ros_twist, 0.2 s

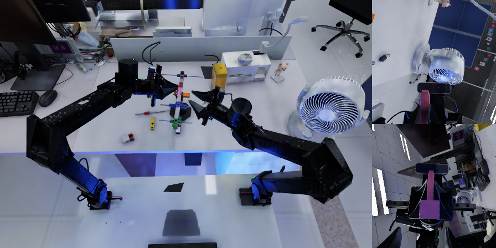R 292 -55 259, 60 80 4, -26 24 -93, 38. L 346 7 256, 26 -91 -33, 28 -25 93, 7. Camera -195 -25 835, 54 0 -84, -3 -100 -1

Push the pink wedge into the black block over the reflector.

right_twist: {linear: {x: 0.001, y: 0.001, z: -0.001}, angular: {x: 0.00, y: 0.00, z: 0.00}}
right_gripper: {position: 0.040}
left_twist: {linear: {x: 0.003, y: -0.001, z: 0.002}, angular: {x: -0.02, y: -0.02, z: -0.01}}
left_gripper: {position: 0.000}
